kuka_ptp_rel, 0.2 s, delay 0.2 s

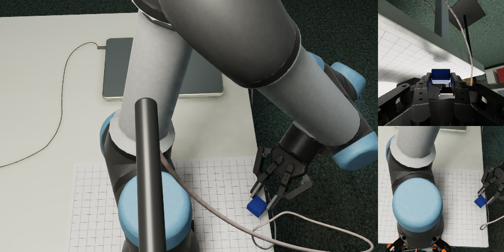R joints -255 -76 130 -97 -112 -19, 104 -216 49, -54 55 -64, -72 -70 0, 31. Camera -338 -38 918, 58 -3 -81, -5 -100 0

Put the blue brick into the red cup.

PTP_REL {A1 8.74, A2 -6.62, A3 0.09, A4 3.67, A5 2.04, A6 0.56}
GRIP(0.0)
